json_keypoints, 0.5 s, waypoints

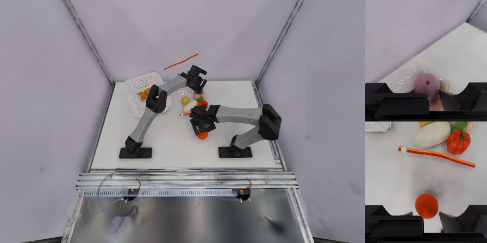R 104 -113 75, 31 12 -94, 37 -93 0, 74. L 479 -93 55, 52 -43 -74, -64 -77 -1, 69. Camera -339 -6 955, 51 2 -86, 0 -100 -2
{"right": {"points": [67.3, -127.6, 188.2, 86.9, -69.7, 74.7, 121.6, -157.1, 75.1]}, "left": {"points": [416.1, -41.4, 143.0, 450.3, -127.4, 54.5, 507.4, -58.8, 55.0]}}

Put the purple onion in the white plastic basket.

{"right": {"points": [56.2, -132.8, 230.6, 75.6, -74.4, 117.3, 111.0, -161.5, 117.5]}, "left": {"points": [414.5, -39.4, 119.6, 450.2, -126.3, 32.7, 507.0, -58.1, 33.2]}}
